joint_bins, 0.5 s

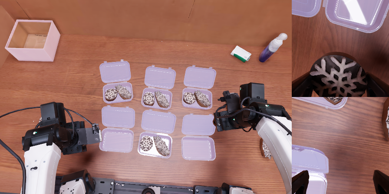R joints -3 80 54 -52 -3 -16, 274 -256 118, 22 4 -98, 23 -97 1, 71. L joints 19 56 38 -61 8 95, 169 284 113, 22 -7 -97, -95 -24 -20, 56. Camera 44 42 803, 41 2 -91, 8 -100 1

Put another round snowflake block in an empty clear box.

99 169 166 130 127 111 202 55 134 123 143 123 88 43
